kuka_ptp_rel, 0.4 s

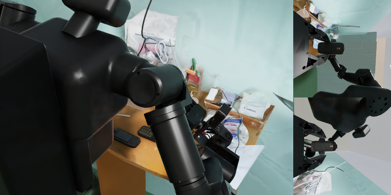R joints 21 -38 13 -106 -58 -29 82, 230 -115 288, 0 88 47, 100 0 0, 74. L joints -60 66 -102 -132 46 -16 -14, 229 -63 277, -1 -100 -9, -100 1 0, 56. Camera -557 -549 1035, 64 40 -65, 53 -85 0

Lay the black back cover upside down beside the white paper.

R: PTP_REL {A1 0.20, A2 0.64, A3 0.96, A4 -3.09, A5 2.18, A6 1.05, A7 -3.32}
R: GRIP(74.0)
L: PTP_REL {A1 0.06, A2 0.01, A3 0.05, A4 -0.01, A5 -0.04, A6 -0.04, A7 -0.01}
L: GRIP(43.2)
